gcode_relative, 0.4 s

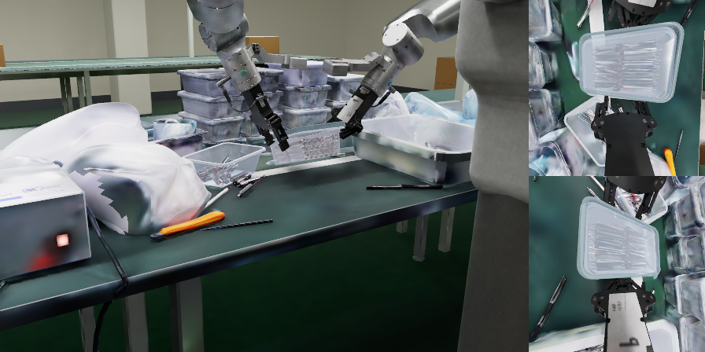R 454 9 77, 24 56 -79, 97 -10 22, 0. L 480 140 86, -3 -46 -89, -100 6 0, 53. Camera -383 718 315, 81 -52 -28, -54 -84 0

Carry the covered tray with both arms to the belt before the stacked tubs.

T1 G91 G1 X72.0 Y-20.3 Z-13.8 A0.3 B0.0 C8.9 S0.0
T2 G91 G1 X52.9 Y-18.8 Z-14.0 A0.2 B-0.4 C9.0 S52.4
